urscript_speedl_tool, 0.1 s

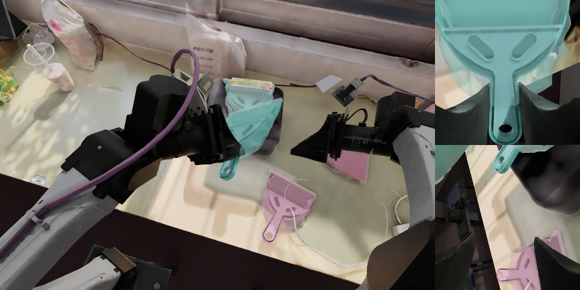R 197 522 243, -87 37 34, 50 70 51, 69. L 32 443 200, 71 56 42, 68 -70 -22, 30. Camera 702, 0 90 43, 100 0 0

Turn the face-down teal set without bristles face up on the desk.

speedl(in_tool([-0.017, 0.079, -0.026, -0.10, -0.39, -0.50]), a=5) # right
rq_move(51) # right
speedl(in_tool([-0.113, -0.076, 0.030, 0.61, -0.07, 0.40]), a=5) # left
rq_move(255) # left
